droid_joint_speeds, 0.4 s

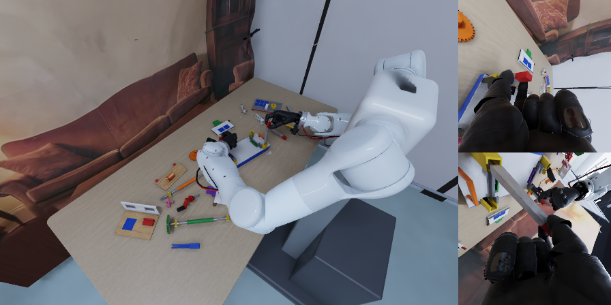R joints -121 -64 82 -113 -32 -12 -14, 369 -120 182, 30 95 -2, -95 30 2, 11, tips 14 -138 184, 9 -158 186, -6 -136 119, 4 -135 105, 26 -135 103. L joints 50 -56 -33 -70 152 2 51, 529 45 110, 68 -18 -72, -27 -96 -2, 25, tips 16 135 191, 19 171 188, -2 143 106, 14 142 90, 39 133 86. Camera 75 610 843, 39 -54 -75, -81 -59 0

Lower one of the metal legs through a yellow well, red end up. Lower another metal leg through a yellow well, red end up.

[0.02, -0.01, -0.02, 0.05, -0.02, -0.02, -0.02, 1.00, 0.000, 0.000, 0.000, 0.000, 0.000, 0.000, 0.000, 0.000, 0.000, 0.000, 0.000, 0.000, 0.000, 0.000, 0.000, 0.00, 0.00, 0.00, 0.00, 0.00, 0.00, 0.00, 0.70, 0.000, 0.000, 0.000, 0.000, 0.000, 0.000, 0.000, 0.000, 0.000, 0.000, 0.000, 0.000, 0.000, 0.000, 0.000]
